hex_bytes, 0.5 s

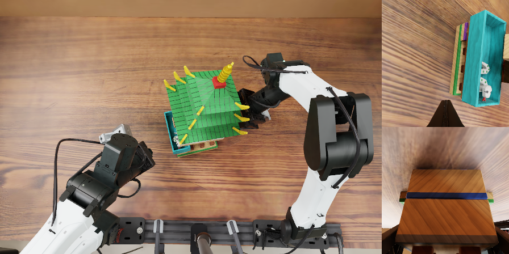R 113 775 328, -67 73 -16, 24 0 -97, 63. L -123 735 211, 32 76 56, 78 -55 31, 0. Camera 837, -1 93 36, 100 1 0

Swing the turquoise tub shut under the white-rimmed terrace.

79A7F27D18248F8807C228058048017F58007F4FFF
